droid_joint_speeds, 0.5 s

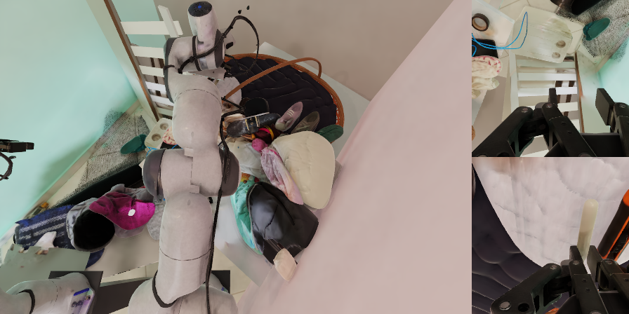R joints -8 47 11 -54 -13 115 18, 830 -300 280, 25 -8 -97, 29 96 -1, 13. L joints -32 -55 31 -151 31 127 -13, 420 266 406, 46 -7 -88, 16 99 0, 45. Camera 96 -374 975, 44 0 -90, -1 -100 0

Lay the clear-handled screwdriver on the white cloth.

[-0.01, 0.01, 0.01, 0.01, -0.01, 0.00, 0.00, 1.00, 0.00, 0.00, 0.00, 0.00, 0.00, 0.00, 0.00, 0.50]
